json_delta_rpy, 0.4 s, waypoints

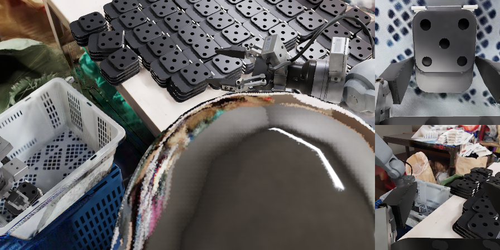R 571 14 167, 21 97 -11, 98 -21 0, 78. L 470 504 -282, 15 -9 -98, -51 -86 0, 71. Camera -43 29 827, 58 3 -81, 6 -100 0

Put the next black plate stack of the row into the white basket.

{"right": {"position": {"x": 0.2, "y": 0.2, "z": -0.1}, "rotation": {"roll": 0.0, "pitch": 0.0, "yaw": -0.1}}, "left": {"position": {"x": 5.6, "y": -8.3, "z": 152.1}, "rotation": {"roll": -0.4, "pitch": -0.5, "yaw": -0.3}, "grip": 0.73}}
